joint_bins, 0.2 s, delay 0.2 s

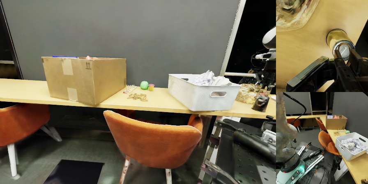R joints -79 28 9 -111 -7 138 -126, 203 -588 142, -2 0 -100, -86 51 2, 22. Camera 348 417 292, 63 -71 -31, -74 -68 5

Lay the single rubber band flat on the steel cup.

128 128 128 127 128 129 128 0
